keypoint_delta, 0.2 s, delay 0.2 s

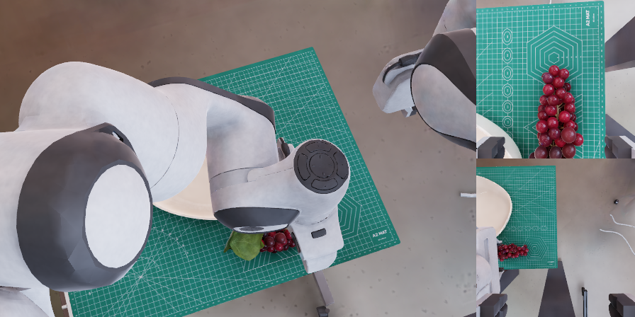R 263 675 370, 2 100 -3, 95 -1 30, 78. L 92 944 295, -3 100 9, 30 9 -95, 78. Camera 1067, 0 92 39, 100 0 0

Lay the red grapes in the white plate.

L498552505501498498501501498
